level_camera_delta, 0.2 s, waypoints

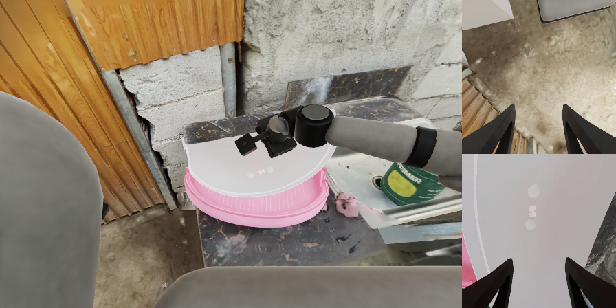R 108 464 470, -6 93 35, -41 -34 85, 49. L -332 489 235, 17 99 -4, -22 0 -97, 44. Base. Camera 663, 0 72 69, 100 1 0

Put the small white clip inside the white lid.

done
